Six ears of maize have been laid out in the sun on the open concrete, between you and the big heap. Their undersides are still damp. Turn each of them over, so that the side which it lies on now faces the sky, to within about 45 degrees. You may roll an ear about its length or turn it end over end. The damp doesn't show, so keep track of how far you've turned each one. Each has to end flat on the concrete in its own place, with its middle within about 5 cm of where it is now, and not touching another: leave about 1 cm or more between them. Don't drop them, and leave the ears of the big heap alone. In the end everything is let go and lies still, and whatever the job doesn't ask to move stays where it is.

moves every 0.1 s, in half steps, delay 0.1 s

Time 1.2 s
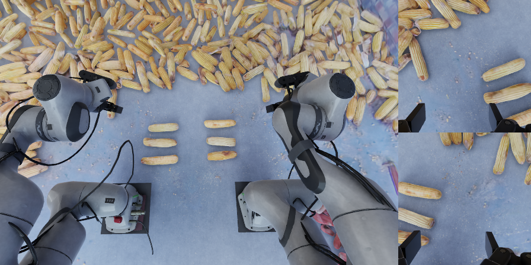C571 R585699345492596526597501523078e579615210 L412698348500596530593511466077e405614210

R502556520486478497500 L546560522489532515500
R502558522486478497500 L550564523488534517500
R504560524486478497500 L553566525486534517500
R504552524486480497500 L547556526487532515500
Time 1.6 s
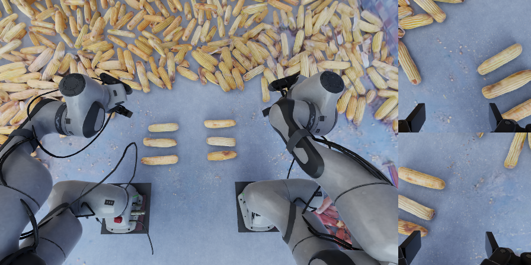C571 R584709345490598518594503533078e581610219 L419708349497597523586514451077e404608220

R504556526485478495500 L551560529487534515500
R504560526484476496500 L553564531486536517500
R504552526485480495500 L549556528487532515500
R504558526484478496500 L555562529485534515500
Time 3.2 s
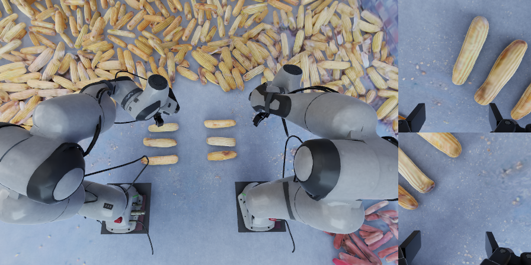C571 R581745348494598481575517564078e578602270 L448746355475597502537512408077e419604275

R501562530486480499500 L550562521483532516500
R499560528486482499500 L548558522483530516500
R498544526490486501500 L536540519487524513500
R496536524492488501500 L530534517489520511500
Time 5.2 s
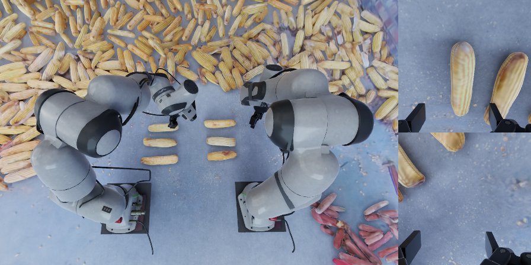C571 R580761353500594467562526574078e570610295 L461763360461592497509501400077e430616299

hold
hold
hold
hold
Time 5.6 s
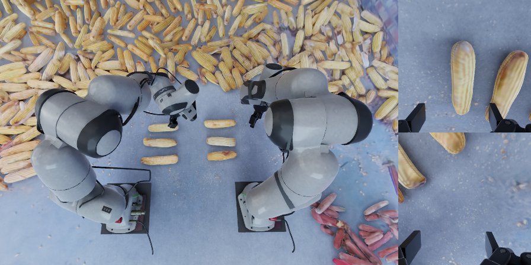C571 R580762353500594467562526574078e570610295 L461763359461592497508500400077e430617299

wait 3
R488492505503502506500 L490528497
R477488508505502512500 L479556494500502500500
R471484511505502516500 L475572492500504498500
R467480511508502517500 L475590492
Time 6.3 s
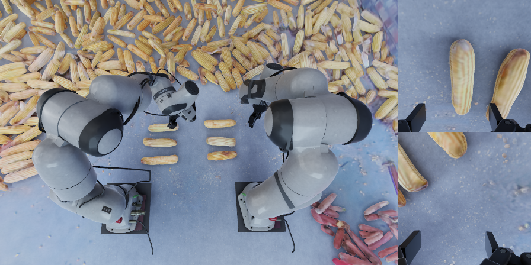C571 R577761354495595468562528574078e570610295 L459767359459591497506499400077e431619301

R465476511508502519500 L477600490504500496500
R467474509508502519500 L481592492506500495500
R463470510508502521500 L489592491506498495500
R457466510508502525500 L499592494506496495500
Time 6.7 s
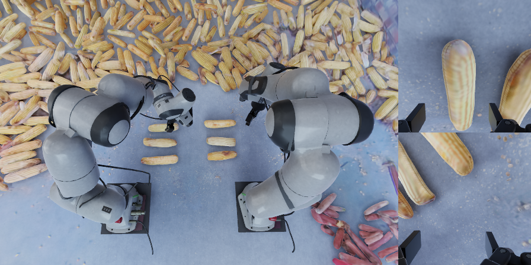C571 R571759357484594471559532574078e570610295 L454782358459591497503498400077e433625308

R453464512509502527500 L506580497506496495500
R451464513511502529500 L510570501506496495500
R451464513511502529500 L511548505506494495460
R451464513511502527500 L511532507506494495460
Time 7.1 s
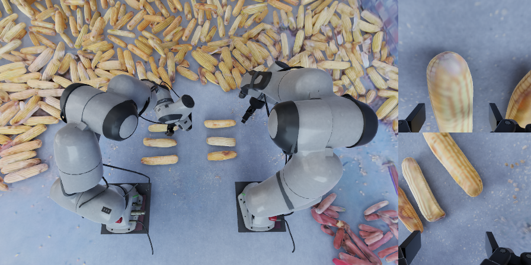C571 R564756359472593475556537575078e571609293 L454791357459591497503498400074e435630312

R451464513509502527500 L509516509508494495460
R451464513509502527500 L509506509508496495460
R451466513509502527500 L509500505508496495460
R453466512511504527500 L508498501506496495460
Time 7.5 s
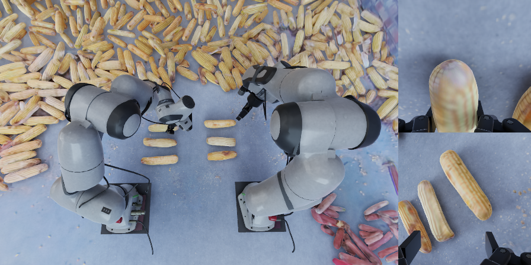C571 R556752362458589479551542576078e572609292 L454792358459591497503498400045e436632313

R453466512511504527500 L510474501505492489460
R453466512511502527500 L514450501504490484460
R457468512509502527500 L520422504501486470490
R459470510508502525500 L522398502498482460490
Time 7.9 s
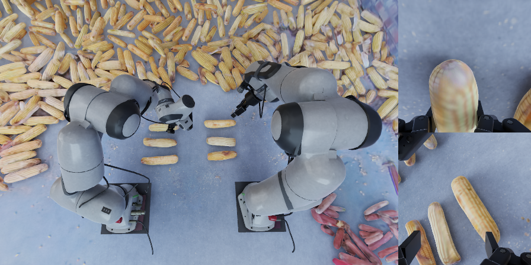C571 R548749365445582484545545577078e572609292 L456790359462593497505499400045e433629312

R469476507506502520500 L516398499496484460490
R463478508506502520500 L512398503496484456490
R455478510506502522500 L516402502495482450490
R441478512508504525500 L523406508495480444490
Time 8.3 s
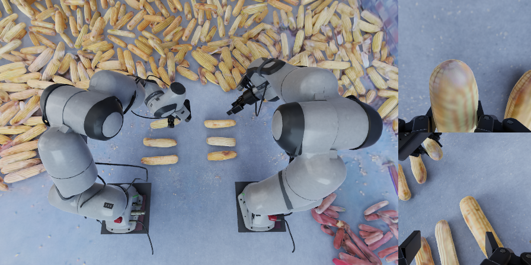C571 R541745367436576487540547578078e573609292 L460777362482598491512493401045e424622308

R433478514508504525500 L523406514497480444490
R425482513508502525500 L520408520499480444490
R421484513506502526500 L520408522499480446490
R417486514506502526500 L520412524499478446490
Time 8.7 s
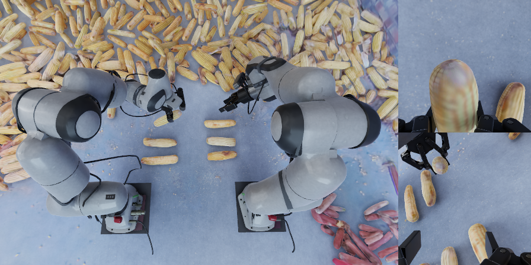C571 R528740369425566492534549580078e572609293 L465765365512598485518483403045e413617304

R415488514506502526500 L517416527499478448490
R443496509503502516500 L507438515501482464490
R443498509503502516500 L505442514499484466490
R439496512504502518500 L509440513496482462490
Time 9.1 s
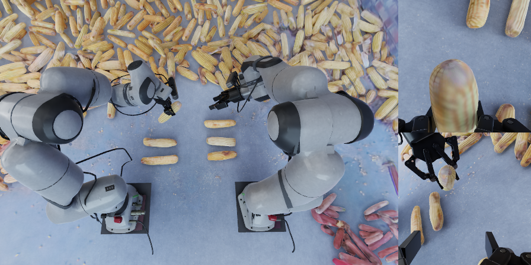C571 R516737371418556495529550582078e570610295 L468755370536592486521477405045e404615301

R451498509503502514500 L509448509495486470490
R442498507503502516500 L505444516495484466490
R434498508504502518500 L506440522494482462490
R446500507503500514500 L508448519495484468490
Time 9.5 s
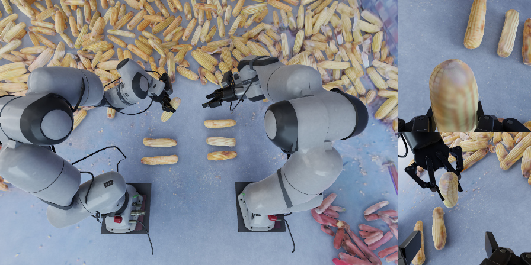C571 R506734373412547498525550583078e569612297 L470748372552584486522471407045e399614299

R438502508503500514500 L506446526495484464490
R430500509503500516500 L511444529492482459490
R442502505503502514500 L513452527495484464490
R438504506503500514500 L509452529494482462490
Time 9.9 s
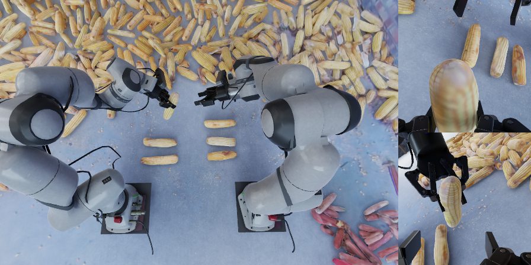C571 R494731376407537500520550584078e567614301 L471740375568573488522464409045e393615299

R438506506503500514500 L509454529492482463490
R440506506503500512500 L509454527492482463490
R446512501501500506500 L505452530492482461490
R456516498 L503454530492482461490
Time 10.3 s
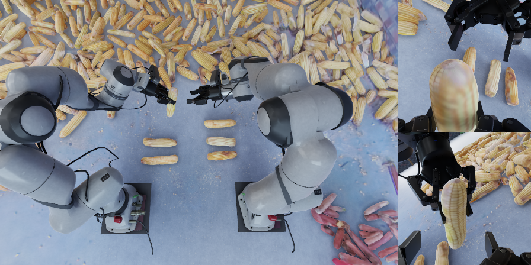C571 R486729377405530501517549585078e566615303 L472735378578562490521459411045e388617299

R465518495 L503456528492484463490
R477520494 L502464524495486470490
R484522496497500494500 L502468522496488478490
R487524495497502494500 L504470518497490484490
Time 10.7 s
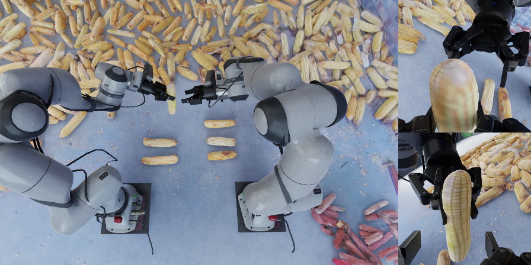C571 R481728377404528501515550585078e565616304 L472731380587549492518454413045e382620301

R489526495497502492500 L503470516495490486490
R489526495497502492500 L501468516495490488490
R489528495499500490500 L499470514495490488490
R491528495499500490500 L497474514497492490490
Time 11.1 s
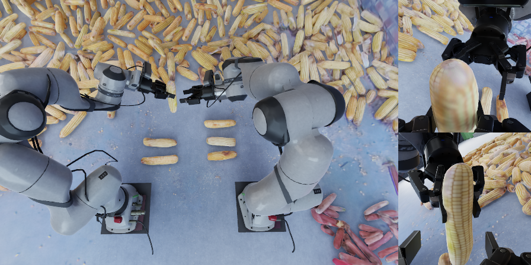C571 R479728377404527501515550585078e564617305 L472728382589545493517453414045e381621301

R496528496499502490500 L497480510497492492490
R500530496499502490500 L499484508497492494490
R502530496499502490500 L499488508496492496490
R504530496499502490500 L499490506496492496490
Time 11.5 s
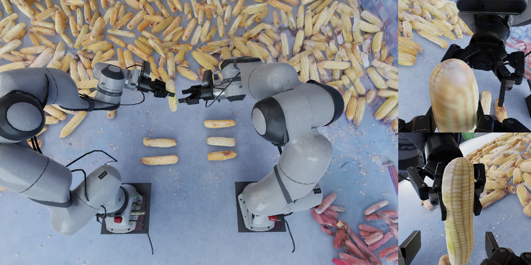C571 R478728377404527501514550585078e564617305 L472727382590544494517453414045e380621300

R504530496499502490500 L499490506496492496490
R501524494497500492500 L499490506496492496490
R501516494497500494500 L496492504498494498490
R502508496 L496496500
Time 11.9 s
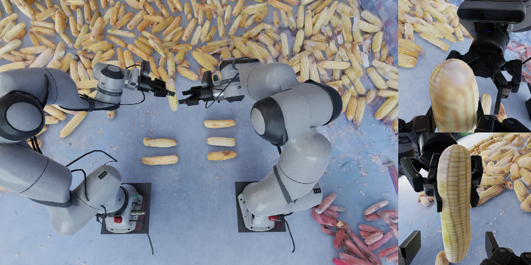C571 R478731377405530501517550585078e563617305 L472726383591542495518451415045e380621300

R504502498
R504498500 L498502496
R504498500 L499502494
R504498498 L499502494
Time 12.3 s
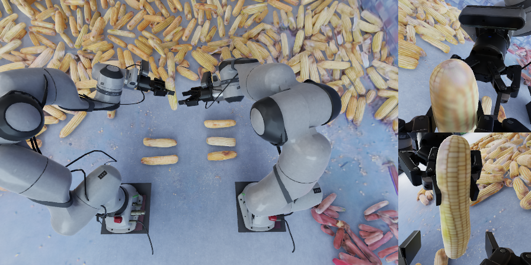C571 R478732377405531501517550585078e563618305 L472725384591542496519451415045e380621300

R502496498 L500502496
R502496496
R500496496
R500496496
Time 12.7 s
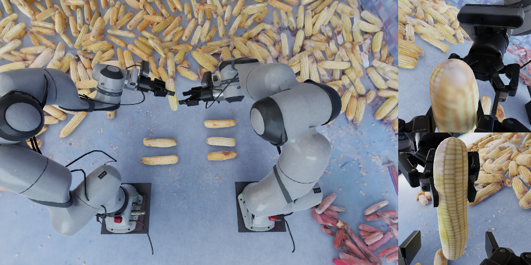C571 R478732377405531501517550585078e563618305 L472726383591542496519451415045e380620300

R502496496
R502496498
R502496498
R502496498
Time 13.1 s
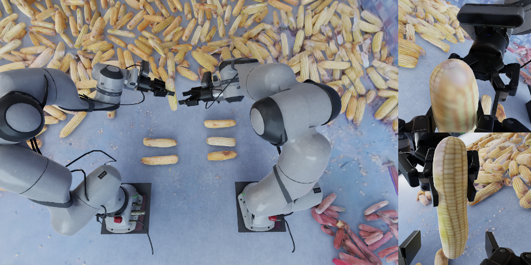C571 R478732377405531501517550585078e563617305 L472725383590542496519451415045e380620300

R502496498
R500496498
R500496498
hold
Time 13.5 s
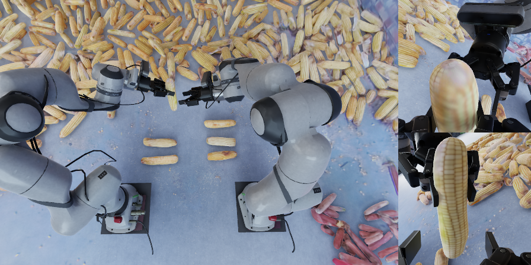C571 R478732377405531501517550585078e563617305 L472725383590542496519451415045e380620300

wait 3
R476508496
R449514497
R428522499
R414530506
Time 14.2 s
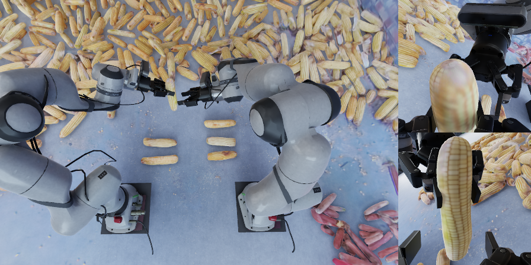C571 R475731374405531499515550585078e561618305 L472725383590542496519451415045e380620300

R429534515
R448534523
R473528529502506500460
R489522531504506500460
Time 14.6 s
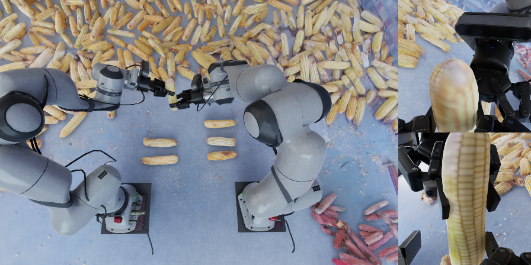C571 R466733373405531498515551585076e558619306 L472725383590542496519451415045e380620300

R493518529504506500460
R490514521502504502460
R485510515502502502460
R481504510502502504460 L500498504
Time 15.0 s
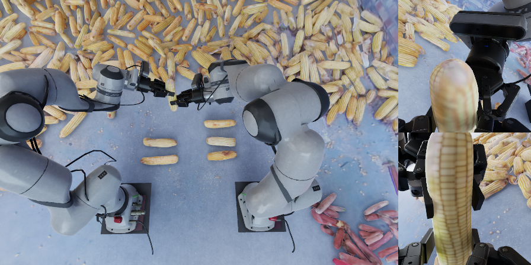C571 R468735376406533500518550585043e558620307 L472726382590543496519451415045e380620300

R483502508502500504460 L495496507500500500533
R487500507502500504460 L491494507500500500533
R500500504504498496460 L480486506500500500533
R518498502505496489490 L468482503500502500525
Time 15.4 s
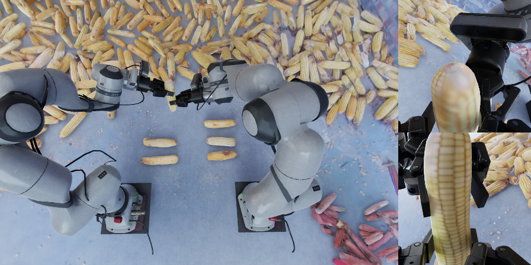C571 R466735375405532499516551585043e558620307 L471725384590543497520452415061e380620299

R536504503510492473490 L451478497498502500516
R548506497512486459490 L441472491498504500506
R544506496512486455490 L422484481496506500500
R533506493512488457490 L407496475496508502500
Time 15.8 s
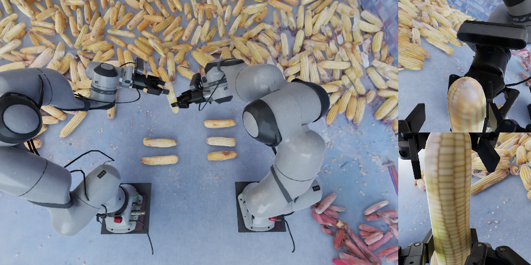C571 R470738373411545494517545588043e557619305 L465722386591541499521452415077e379619297

R525510490510490459490 L398506467496510502500
R519522486510490459490 L396512466496510502500
R517530486508490459490 L396512464498512502500
R515532487508490461490 L402512465500512502500
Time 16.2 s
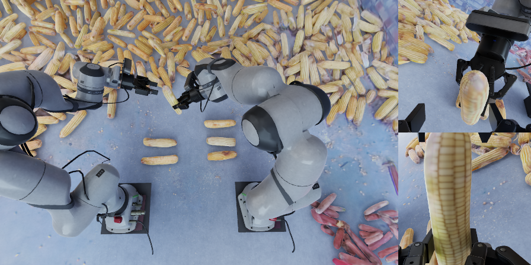C571 R471741371422562490518537591043e555616301 L450723384591542498520451415077e376618294

R511534489508490461490 L402512465500512502500
R505536493510492461490 L402512465500514502500
R502536498511492463490 L406512465500514502500
R494540499511492463490 L406512465500514502500
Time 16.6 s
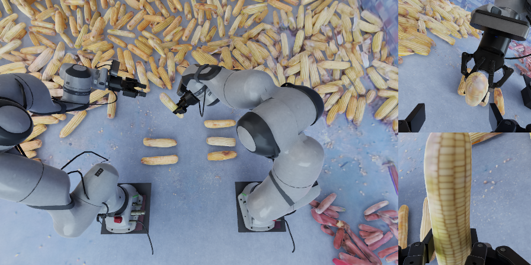C571 R471747366436576487517530594043e551616299 L436724382591542496519451415077e373618292

R490548501512490461490 L404514465498512500500
R489550507511492465490 L414514466498512500500
R483558508511490463490 L410516466498512498500
R481562508512490461490 L410518466500514498500
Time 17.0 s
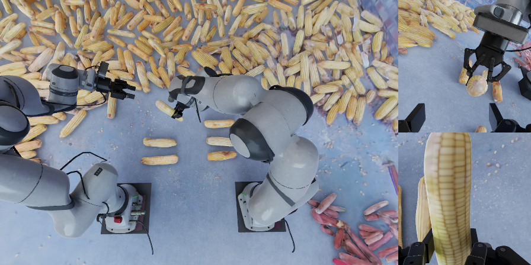C571 R468753363452586486515523596043e545618298 L423725380590544495519451415077e371619291

R483556514511492465490 L423518469500514496500
R477558512513492463490 L419518469500512496500
R473562511514490458490 L415520470498512496500
R479550516513492469490 L433518472498512496500
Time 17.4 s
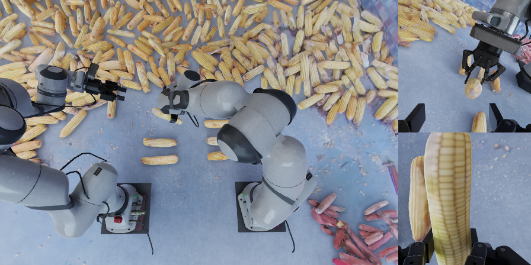C571 R465761360470595487511517598043e537622297 L411726378589544493517451414077e367621290

R475556512513490465490 L431518472498512496500
R475560512512488461490 L429520471498512496500
R477566510514486453490 L425522469498514496500
R472570505513484449490 L421522469498512496500
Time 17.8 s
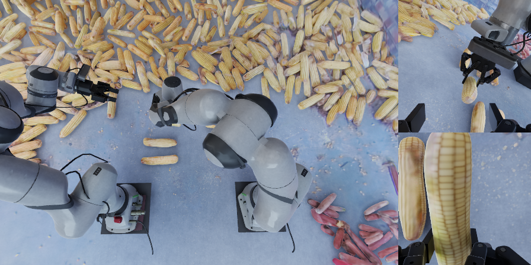C571 R461769357489599491506509599043e527628295 L401726377589544491516451414077e364623290

R474570506515484446490 L427522471498512496500
R477568512515484446490 L435522472498512496500
R484564522514486453490 L447522473498512496500
R490560527512488461490 L455520474498512496500
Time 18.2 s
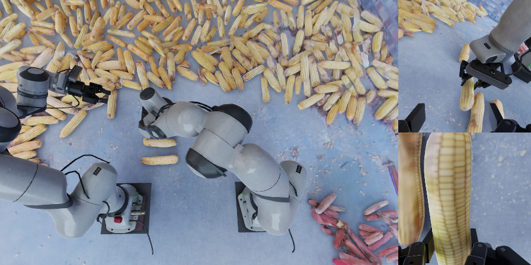C571 R457778353515599497498504600043e515638291 L391727376589544490515451414077e361626290

R493556533510494475490 L467520473498510496500
R495552535506498483490 L475520474498510496500
R499544534505500489490 L483518473498510496500
R503536532505502493490 L487518473498510498500
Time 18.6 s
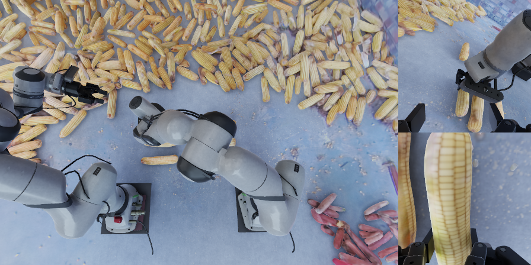C571 R455787353524597500494502600043e509646291 L388728376589544490514451414077e359628290

R505528528503502494490 L489518473498510498500
R503524528504502496490 L491518473498510498500
R503528528504502496490 L491518473498510498500
R503530528506502497490 L492516479498508498500
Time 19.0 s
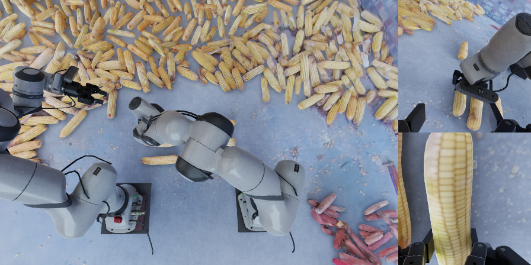C571 R455788354525597499494502600043e508649291 L387728374589544488512451414077e358629291

R503532528506502497490 L495510486
R503534528506502497490 L497504494
R503532528506502497526
R503530528506502497526
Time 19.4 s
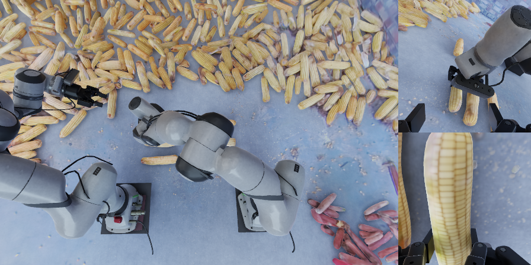C571 R455788354525597499494502600043e508649291 L387730372589542485510450414077e357630291

R503528528506502497526
R504520526506502497519
R496484524506502499510
R488450525
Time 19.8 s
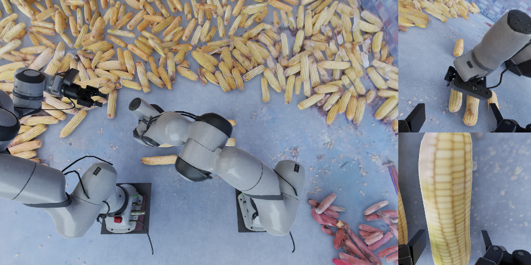C571 R455790354526597500495502600069e507650291 L386730372589542486510450414077e357630291

R484426522
R482414500502504498500
R482410476502506496500
R489432473502506496500
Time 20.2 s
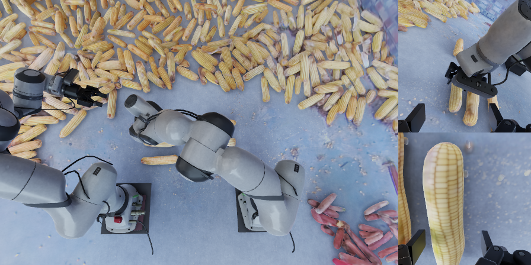C571 R450780355524597501495501600069e508647290 L387730372589542485510450414077e357630291

R484448457502508496512
R483460445501508494512
R482466439501510494510
R480462438502510496500
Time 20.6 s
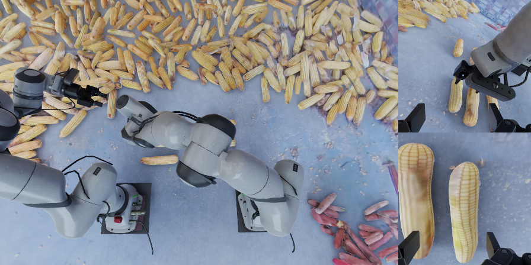C571 R444773347524597500498500600081e509643286 L387730373589542485510450414077e357630291

R483458443502510496500
R490458453500508496500
R495462464500508496500
R502464476500506496500
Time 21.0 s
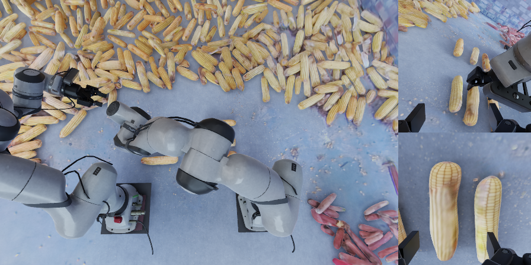C571 R439768337525597500501500600081e508641282 L387729372589543485510450414077e357630291

R504468484500506496500
R507472487500506496500
R507476491502506496500
R507478491502504496500
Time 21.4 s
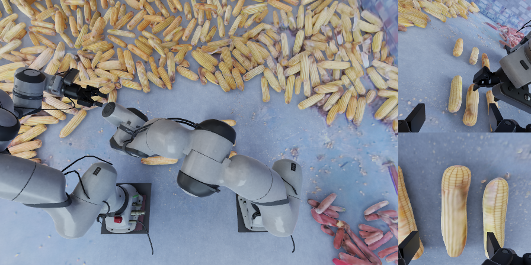C571 R438765335525597499502500600081e509639281 L387730372589543485509450414077e357630291

R507478491
R507478491
R508480495
R510484499
